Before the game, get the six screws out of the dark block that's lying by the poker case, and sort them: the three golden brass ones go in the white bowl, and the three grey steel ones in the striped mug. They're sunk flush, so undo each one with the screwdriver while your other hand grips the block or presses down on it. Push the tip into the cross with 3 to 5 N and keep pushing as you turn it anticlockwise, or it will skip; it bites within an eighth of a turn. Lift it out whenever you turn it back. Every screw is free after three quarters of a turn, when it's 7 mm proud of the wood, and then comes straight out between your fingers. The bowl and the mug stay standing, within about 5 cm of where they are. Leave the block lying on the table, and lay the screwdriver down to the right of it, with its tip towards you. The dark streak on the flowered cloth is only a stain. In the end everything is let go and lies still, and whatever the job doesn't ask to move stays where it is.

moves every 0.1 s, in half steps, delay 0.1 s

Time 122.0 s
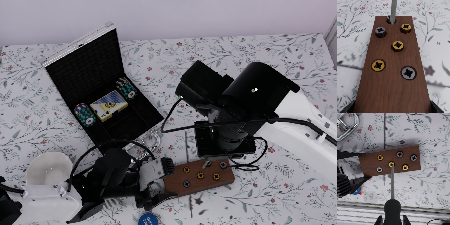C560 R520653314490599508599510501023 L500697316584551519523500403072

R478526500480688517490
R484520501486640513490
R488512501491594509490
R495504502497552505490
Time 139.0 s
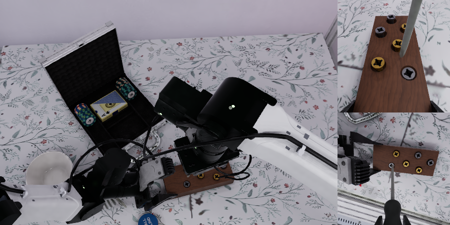C560 R512655310488599507596510527023 L500697316584551519523500403072

R484518496478678516490
R482528495476678515490
R483526498483630511490
R489520499488584505490
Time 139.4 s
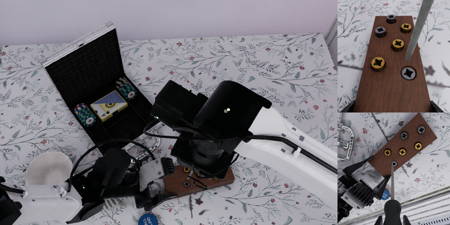C560 R510656308488599508584515448023 L500697316584551519523500403072

R492510503494544503490
R496506503497522501490
R496504503499512502490
R496502503
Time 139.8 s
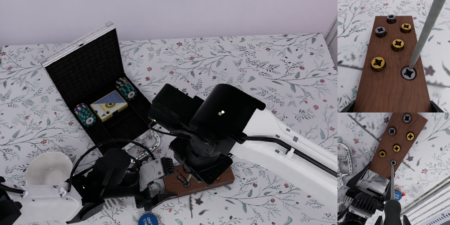C560 R509658308488599508568514428023 L500697316584551519523500403072

R498502504
hold
hold
hold
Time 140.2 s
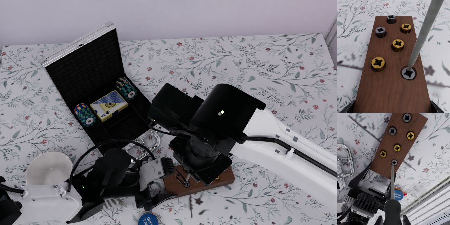C560 R509658308487599508567514427023 L500697316584551519523500403072

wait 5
R499512502497500496490
R498520504497500494490
R498528504495500493490
R498526504495500493490
R498522504497500494490
R499522502497500494490
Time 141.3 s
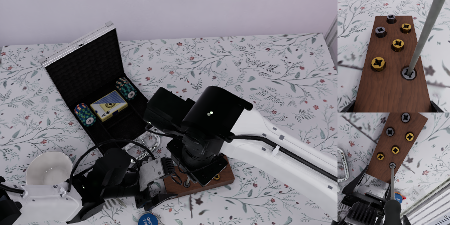C560 R508662308491599506567510426023 L500697316584551519523500403072

R499522502498474495490
R502522501499450493490
R504522500505404491490
R507522499507366490490
